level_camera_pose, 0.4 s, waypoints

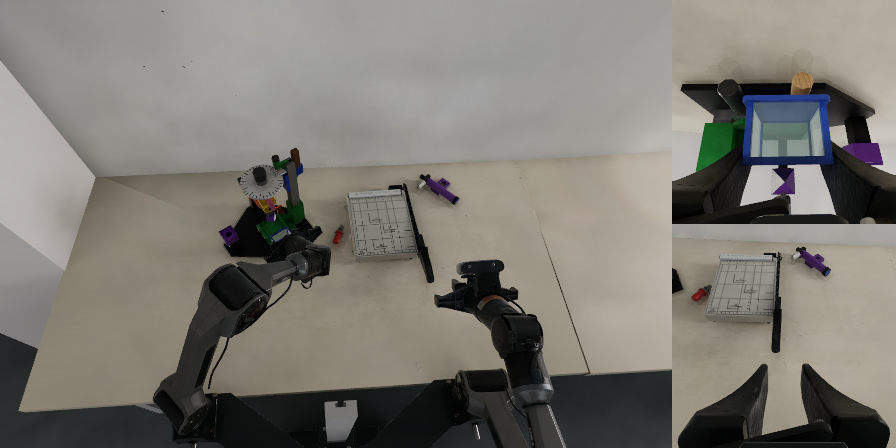R 274 803 345, -8 72 69, 99 1 10, 26. L -138 953 538, -45 66 61, -81 -1 -59, 56. Camera 992, 0 85 53, 100 0 0
R569701336492572569599501510026 L465738385455566561419499441056

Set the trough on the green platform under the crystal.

L465738387456565561419500441015
